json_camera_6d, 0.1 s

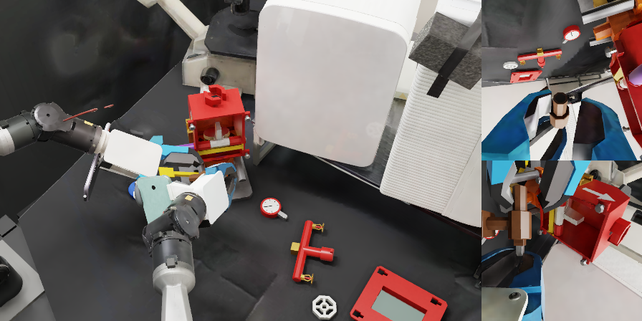R -23 29 1124, 20 -29 93, -25 -94 -24, 7. L -91 33 1162, 86 32 39, 13 -89 43, 34. Camera 1119, 0 -63 -78
{"right": {"position": [-0.023, 0.029, 1.124], "rotation": [-0.946, 0.187, 0.263, -0.252, -0.937, -0.240], "gripper": 0.007}, "left": {"position": [-0.091, 0.033, 1.162], "rotation": [-0.484, 0.320, 0.815, 0.134, -0.893, 0.430], "gripper": 0.034}}

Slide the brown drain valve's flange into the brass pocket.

{"right": {"position": [-0.022, 0.027, 1.122], "rotation": [-0.946, 0.190, 0.264, -0.256, -0.935, -0.244], "gripper": 0.000}, "left": {"position": [-0.091, 0.034, 1.163], "rotation": [-0.483, 0.315, 0.817, 0.130, -0.897, 0.423], "gripper": 0.037}}
